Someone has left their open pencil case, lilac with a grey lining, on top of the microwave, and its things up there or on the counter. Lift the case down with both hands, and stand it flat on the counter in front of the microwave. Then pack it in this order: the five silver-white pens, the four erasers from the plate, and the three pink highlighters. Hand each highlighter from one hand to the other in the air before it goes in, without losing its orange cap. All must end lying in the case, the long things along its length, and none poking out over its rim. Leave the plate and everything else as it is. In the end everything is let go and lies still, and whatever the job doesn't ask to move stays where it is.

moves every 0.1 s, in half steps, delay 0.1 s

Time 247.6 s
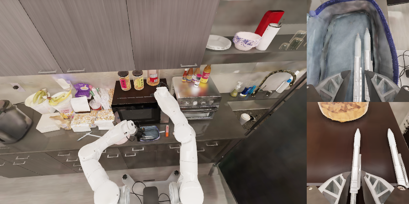C548 R511705462494570571600500509013e547669343 L482776395550586514508511401021e399705326

R497436488500488500490 L498436500
R496420446502472500490 L461416507504490504500
R491428401502458500490 L425418509505484508500
R493458369500452502490 L389452506503482510500
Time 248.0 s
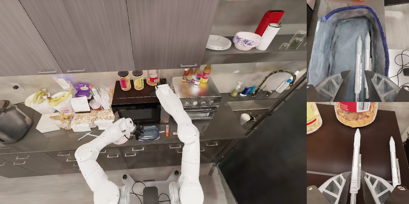C548 R509697457487571569598499520013e550664340 L479767394547587514510511401021e397701325

R495478363500452502490 L375482505505482510500
R490504359500450502490 L363502503503480510500e452504439
R485514363500452502490 L367498503503482510500e458506443
R478552380500452502490 L369496505503482510504
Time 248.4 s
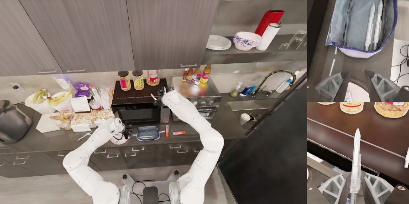C548 R507692430463571560585499553013e577657327 L454763395538590522522514404021e387697313

R473578396500452502490e566530466 L367496505503482510500
R473610420498452502490e545538487 L363496507503480510500
R474622440500452500490 L361498507503480510500
R475634460498452500490 L363496505505480510500
